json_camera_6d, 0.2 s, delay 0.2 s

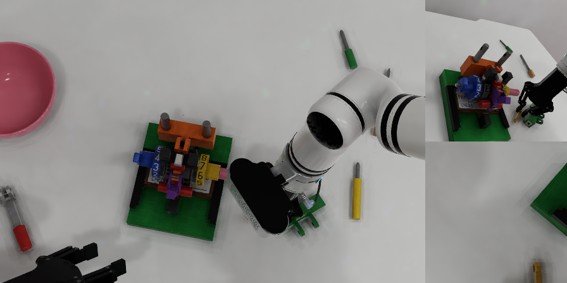R 81 92 1036, -18 38 91, -53 -82 24, 13. L -135 145 859, 73 -25 63, 68 22 -70, 54. Camera 1035, 0 -30 -95
{"right": {"position": [0.081, 0.092, 1.036], "rotation": [-0.830, 0.435, -0.349, -0.527, -0.816, 0.237], "gripper": 0.013}, "left": {"position": [-0.135, 0.145, 0.859], "rotation": [-0.033, -0.943, -0.333, 0.681, 0.223, -0.698], "gripper": 0.054}}

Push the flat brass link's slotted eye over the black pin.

{"right": {"position": [0.081, 0.094, 1.041], "rotation": [-0.830, 0.435, -0.349, -0.528, -0.816, 0.236], "gripper": 0.000}, "left": {"position": [-0.135, 0.145, 0.859], "rotation": [-0.032, -0.942, -0.333, 0.680, 0.224, -0.698], "gripper": 0.053}}
